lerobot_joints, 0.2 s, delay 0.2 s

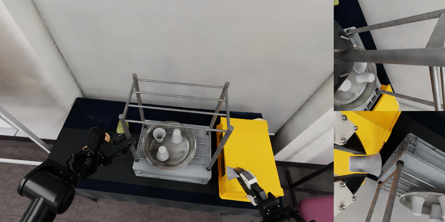R joints -32 -84 90 -124 33 29 -3, 444 -280 206, 75 27 -61, 49 40 78, 44. L joints 13 33 0 -126 25 45 -17, 493 192 349, 74 -47 -47, -53 -85 0, 18. Camera 152 3 1051, 57 7 -82, 12 -99 0
{"right_j1.pos": -31.8, "right_j2.pos": -84.5, "right_j3.pos": 90.4, "right_j4.pos": -124.1, "right_j5.pos": 32.6, "right_j6.pos": 29.4, "right_j7.pos": -3.4, "right_grip.pos": 53, "left_j1.pos": 12.6, "left_j2.pos": 32.6, "left_j3.pos": 0.1, "left_j4.pos": -125.9, "left_j5.pos": 25.2, "left_j6.pos": 45.1, "left_j7.pos": -17.5, "left_grip.pos": 22}

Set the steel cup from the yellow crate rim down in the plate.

{"right_j1.pos": -31.9, "right_j2.pos": -85.4, "right_j3.pos": 93.7, "right_j4.pos": -128.6, "right_j5.pos": 59.6, "right_j6.pos": 32.3, "right_j7.pos": 10.0, "right_grip.pos": 0, "left_j1.pos": 12.6, "left_j2.pos": 32.6, "left_j3.pos": 0.1, "left_j4.pos": -125.9, "left_j5.pos": 25.2, "left_j6.pos": 45.1, "left_j7.pos": -17.5, "left_grip.pos": 0}
